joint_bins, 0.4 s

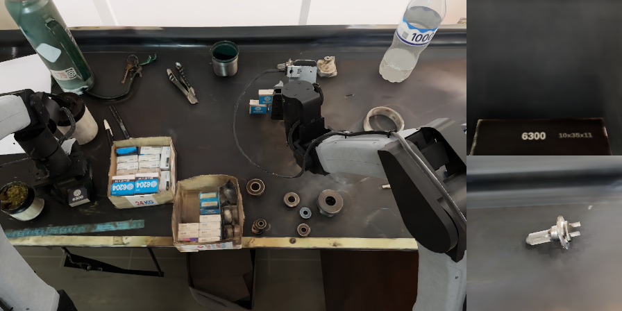R joints 29 120 66 34 27 11, 522 -109 104, 95 0 -31, -1 -100 -2, 48. L joints 14 114 75 -66 2 -6, 285 377 20, -24 -9 -97, 34 -94 0, 67. Camera -3 0 708, 49 3 -87, 2 -100 -3

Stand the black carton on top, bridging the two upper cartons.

128 128 129 128 128 129 124 128 129 129 127 128 128 173
